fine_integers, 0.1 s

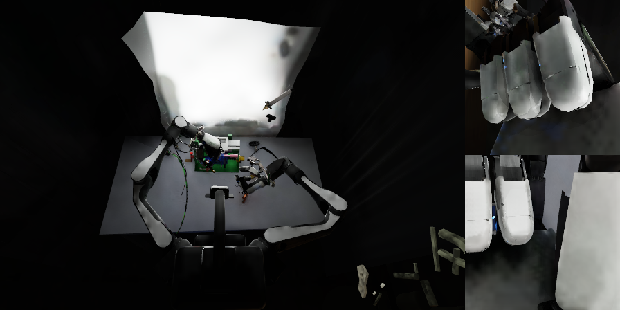R 356 -84 225, 64 47 -60, 75 -55 37, 22, tips 39 99 68, 43 50 73, 26 76 4, 40 74 -8, 53 73 -26. L 379 68 266, -96 -6 -29, 14 -96 -25, 14, tips 37 -93 69, 36 -52 70, 20 -73 12, 33 -72 -2, 47 -71 -16. Camera -172 -18 1301, 51 -3 -86, -1 -100 2
35602,-8395,22481,-23313,-14624,-13682,2245,3922,9891,6844,4267,5018,7292,2606,7573,424,3970,7368,-827,5300,7315,-2600,37928,6772,26630,-23960,-4002,17916,1379,3672,-9290,6870,3583,-5213,7023,1995,-7271,1190,3328,-7176,-204,4727,-7119,-1552

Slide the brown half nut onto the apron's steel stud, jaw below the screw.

35571,-8381,22468,-23314,-14622,-13677,2841,3920,9834,6835,4265,5077,7272,2598,7572,415,3971,7368,-826,5299,7315,-2601,37528,4663,28237,-24210,-4087,18928,0,3672,-9293,6871,3583,-5210,7024,1994,-7270,1189,3328,-7176,-204,4727,-7119,-1552
